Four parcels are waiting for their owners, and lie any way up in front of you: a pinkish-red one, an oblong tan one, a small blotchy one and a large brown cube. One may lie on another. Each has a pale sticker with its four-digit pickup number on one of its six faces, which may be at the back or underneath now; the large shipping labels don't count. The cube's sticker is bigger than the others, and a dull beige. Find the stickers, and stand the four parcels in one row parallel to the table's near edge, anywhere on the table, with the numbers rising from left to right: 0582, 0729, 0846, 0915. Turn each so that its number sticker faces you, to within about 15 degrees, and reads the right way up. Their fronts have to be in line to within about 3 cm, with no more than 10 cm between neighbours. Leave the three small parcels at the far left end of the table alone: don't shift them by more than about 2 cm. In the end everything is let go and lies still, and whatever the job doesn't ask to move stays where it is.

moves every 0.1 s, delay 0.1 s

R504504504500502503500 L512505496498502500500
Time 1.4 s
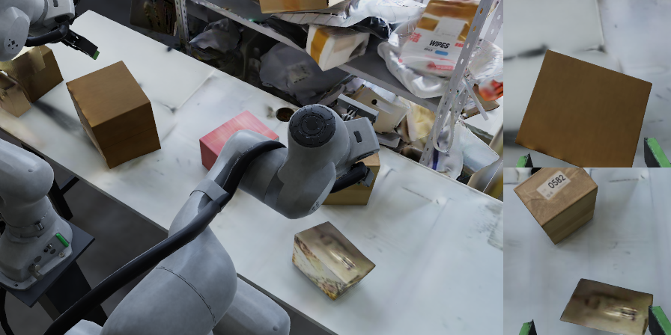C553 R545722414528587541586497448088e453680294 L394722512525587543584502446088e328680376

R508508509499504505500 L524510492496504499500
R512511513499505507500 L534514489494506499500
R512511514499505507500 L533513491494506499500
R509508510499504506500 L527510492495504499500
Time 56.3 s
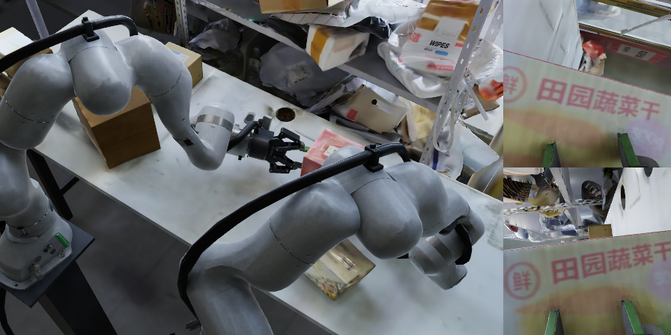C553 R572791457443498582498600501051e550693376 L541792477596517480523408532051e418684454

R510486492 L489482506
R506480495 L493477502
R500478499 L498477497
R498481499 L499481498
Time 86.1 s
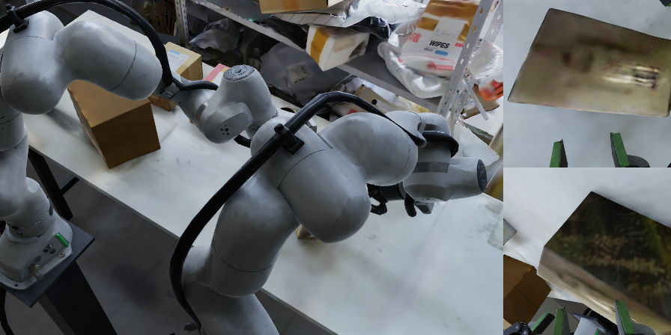C553 R561778441435567536517559421041e520663368 L523778448535593487531475408040e399664435

R507514507491503503500 L492511494509506498500
R505511505493502502500 L493509496507505499500
R505510504493502502500 L494509497507506499500
R505512504494502502500 L494510496507505499500
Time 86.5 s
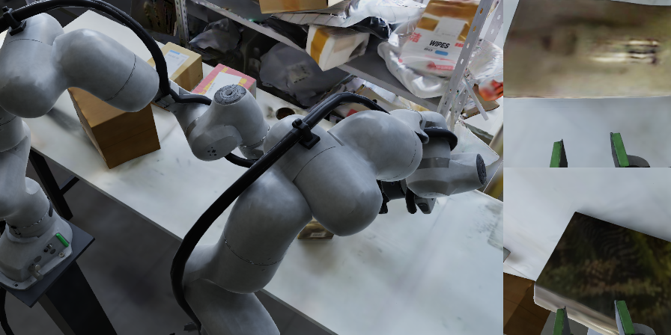C553 R563785444434568531510549413041e525668373 L520783445537593495519488403040e399663432

R505512504495502502500 L495509496506504499500
R503506501497501501500 L498504499503502500500
R502503501497501500500 L499503499502501500500
R502504502496501501500 L498505499503502500500
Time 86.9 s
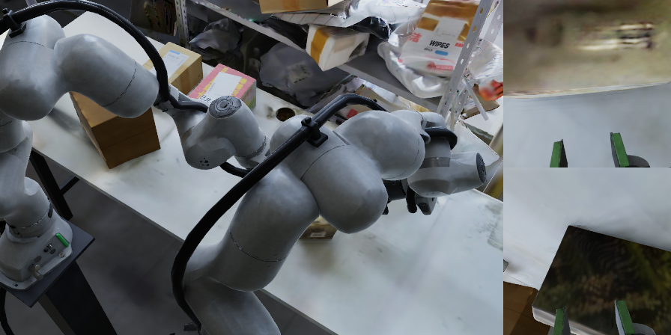C553 R565788446433569529507544410041e528671375 L518785443538593499514494401040e399663431

R503507502496501501500 L497507497504503499500
R504508502496501501500 L497507497504503499500
R502506502497501501500 L497506498504502500500
R501503501 L499503500
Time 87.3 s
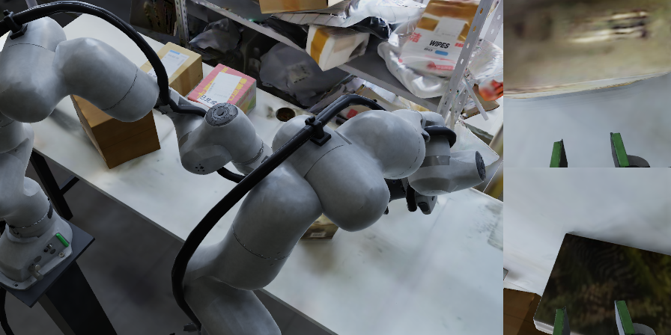C553 R566791447433569527504539408041e530672377 L517787442538592502509499400040e399663430

hold
hold
hold
hold
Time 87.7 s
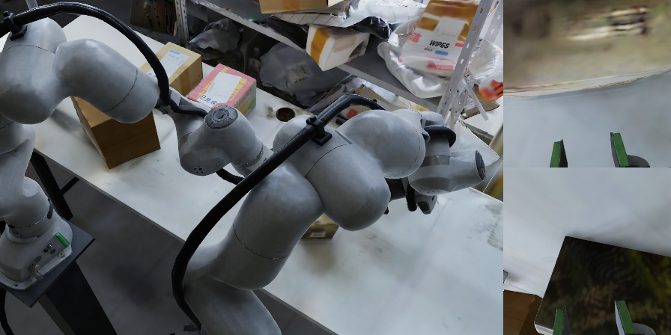C553 R566791447433570526504539408041e530673377 L517788442538592504509500400040e399663430

hold
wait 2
R498510500 L502510500
R495519500 L504521500
R488527499 L512529501
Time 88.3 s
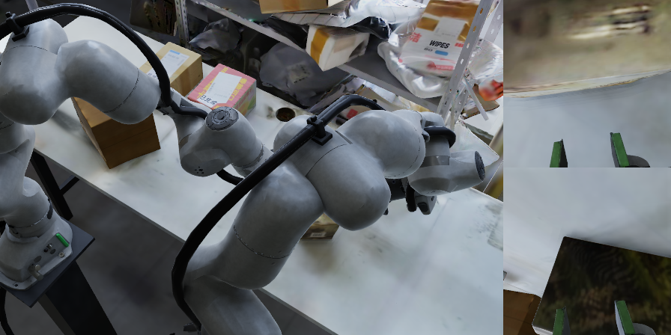C553 R566793447433569526504538408041e530673378 L517790442538592504509500400040e401665430

R482526500 L518528501
R480517500 L520518501
R481510500 L519510501499500499500
R485502500 L516503501
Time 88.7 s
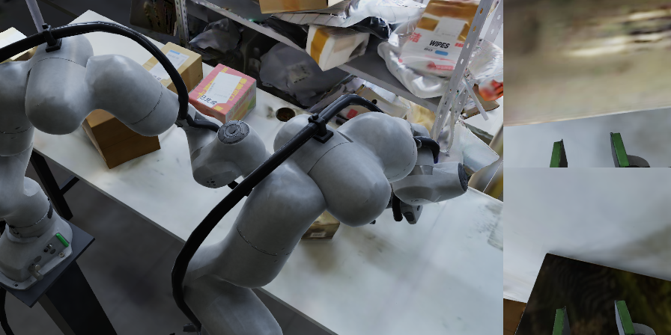C553 R559803446432569525505538408041e531675380 L523800443538592504510500400040e411671430

R487499500 L513502501
R490499500 L509501500
R491500500 L508500499
R490500499 L509499500
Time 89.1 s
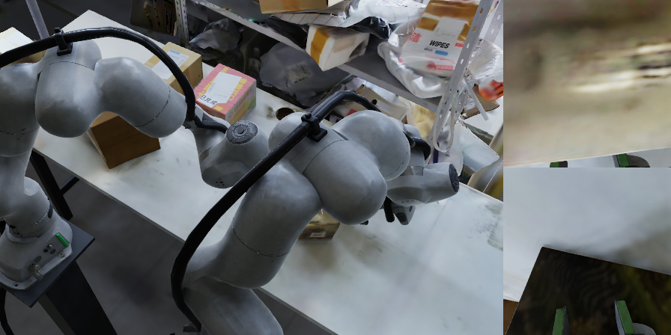C553 R555803446433570526504538408041e528673380 L528801443538592504509500400040e414674431

R488500499 L511499500
R486495507500502500500 L507495510500503499500
R484491516500504501500 L504491520500505498500
R480491526500506502500 L500491531500506498500
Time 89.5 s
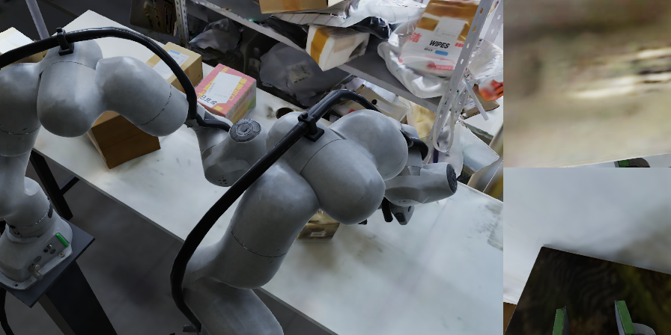C553 R554802449436571528502539408041e527672380 L528801447537593502506500400040e413674434

R478495527500506503500 L498491532500506498500
R479499527500507502500 L499494531499507498500
R480499529500507502500 L500494532499508498500
R482499522500505502500 L503494523499505497500
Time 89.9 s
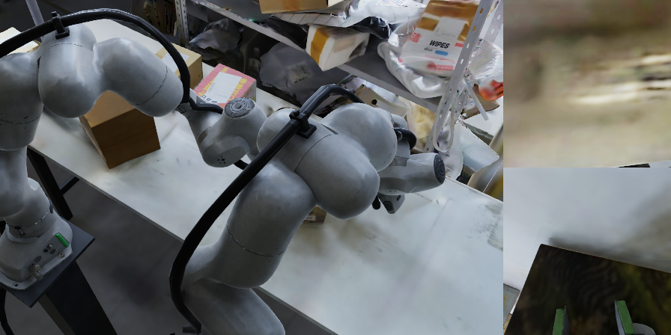C553 R550801460439571535492539408041e524671381 L524800462537593499495500400040e411673443

R483499521500505502500 L503494521499505497500
R482499523500506502500 L503494524499507497500
R481499525500506502500 L502494526499506498500
R481499526500505502500 L501495526499505499500
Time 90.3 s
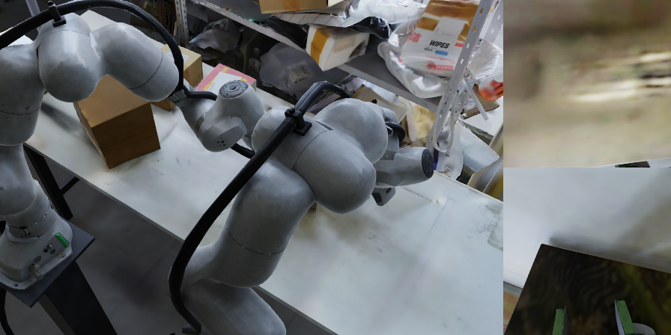C553 R547801468442571540485539409041e523671383 L521800472537593495488500401040e408673451

R483499525500506502500 L504494524500507498500
R483499527500506502500 L503494527499507497500
R481499530500506501500 L501495529499506498500
R481499529500507502500 L502495528499507498500
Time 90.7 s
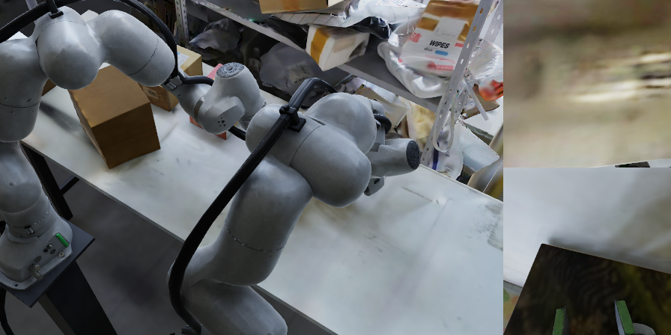C553 R544801478445571544477538410041e521672386 L518800484536593492479500402040e405675459

R482499527501507502500 L503495525499507498500
R481499529501506502500 L502496527499507498500
R481498530500507502500 L502495527499507498500
R482498529500507502500 L502495526499506498500
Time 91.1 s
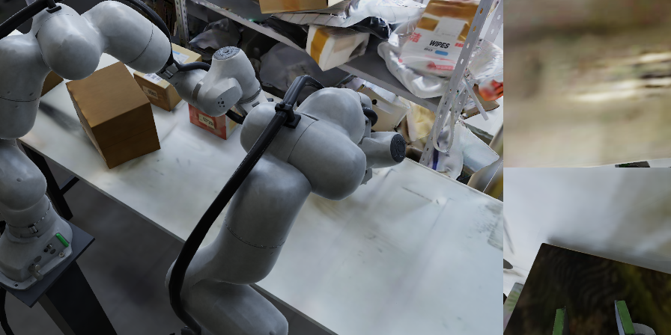C553 R540801488450571550468538413041e519673389 L515800497535593488469500405040e403677467

R482498530500507501500 L502495526499507498500
R482499530501506502500 L502496526499507498500
R483499530501506502500 L502496525499507499500
R486498519501504501500 L505496512499504499500
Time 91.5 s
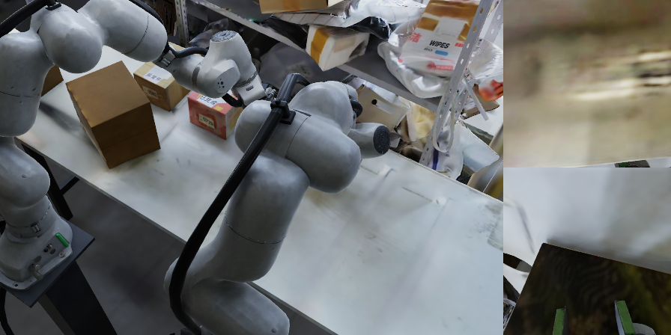C553 R536801499455570555459538417041e518675393 L512800511534593485460500409040e401680473

R488498514500503501500 L506496506499503499500
R488497514500503502500 L507496506499503498500
R486497518501503502500 L505497511499504498500
R487498516501503501500 L505498508499503499500
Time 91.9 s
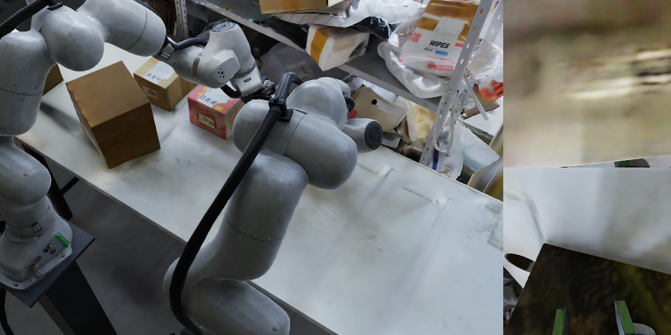C553 R535802505458571557455538419041e517676395 L511800517533593483455500411040e400682476

R490500510 L506499502
R491500509 L506499500499502499500
R490501509501501502500 L505500501
R490501509 L505500501
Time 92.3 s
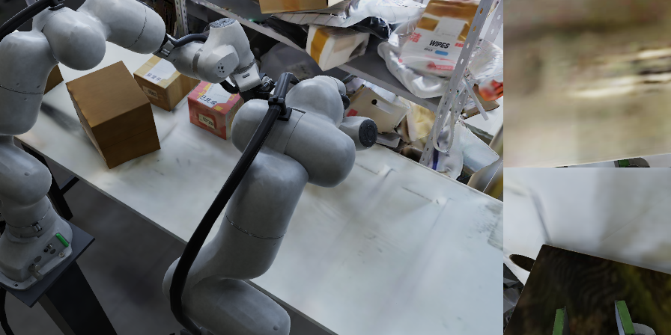C553 R534803508459570558453538421041e516678397 L510801521533593482452499412040e400684479

R491501508500502501500 L505500501499501499500
R492501508 L504501501500502499500
R492501506 L504500499
R492500504 L505499497
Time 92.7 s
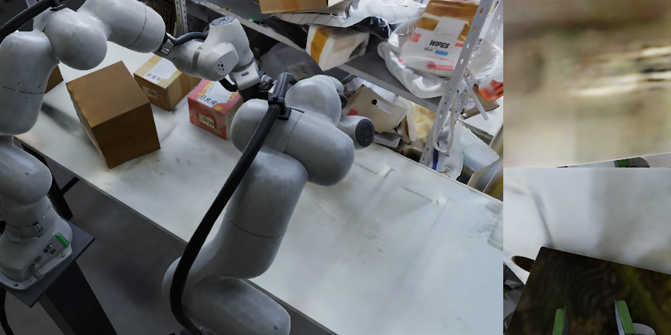C553 R533803510460570559451538421041e516678398 L510802523533593481451500413040e400685480

R493500503 L506499495
R493500503 L505499495
R493500503 L505499495
R493500503 L505499495
R493500503 L505499495
R493500503 L505499495
R493500503 L505499495
R493500503 L505499495
R493500503 L505499495
R493500503 L505499495
R493500503 L505499495
R496500501 L502498497
R499500499 L499498499
R506497496 L493495503
R512494492 L486491506
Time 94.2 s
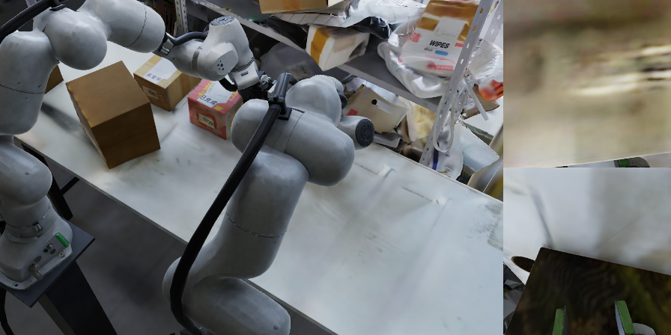C553 R533803510460570559451538421041e516678398 L509802523533593481451500413040e399685480

R512485492 L487483505
R506478494 L492477500
R499477497 L499476497
R499482497 L499480497
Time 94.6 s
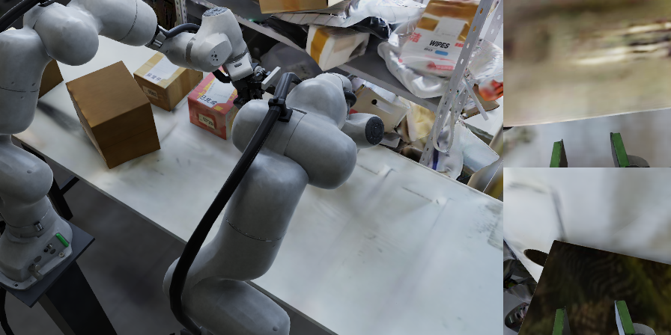C553 R537797508459569559451538422041e516676395 L505795526533593482451500413040e396681479

R499479497 L495477499498497500500
R500471498 L491470499497495500500
R494461497501498498500 L480466501496491501500
R488461495502496496500 L473470502495487501500
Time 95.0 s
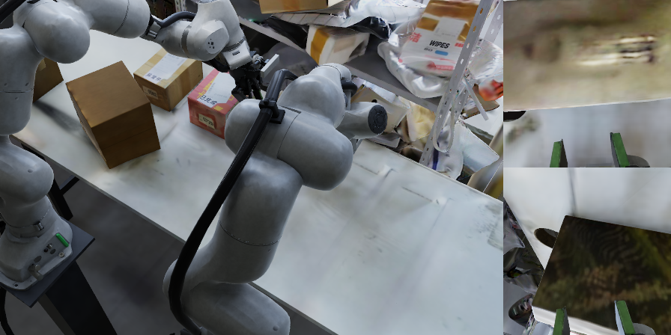C553 R537786508459569559452539421041e513671390 L503784526534592481456498410040e392676475

R478470493503493493500 L468477503494484502500
R472478493505490490500 L467479502493483502500
R469487493506488489500 L466482502493483502500
R471490493506489489500 L466485503493483501500
